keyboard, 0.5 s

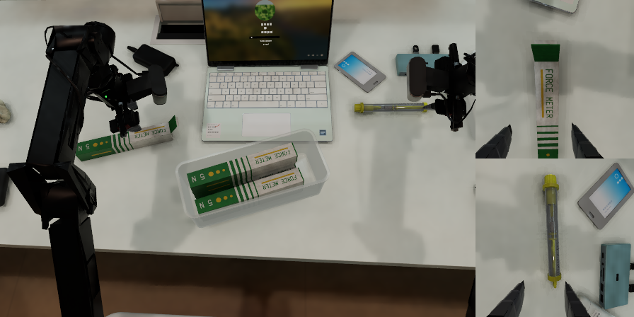R 345 758 509, -31 91 27, 10 -26 96, 37. L -275 754 487, 17 99 3, 24 -1 -97, 55. Camera 850, -6 89 45, 100 7 0

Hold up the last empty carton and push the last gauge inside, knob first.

R> d6 f4 w10 i2 q3 l4
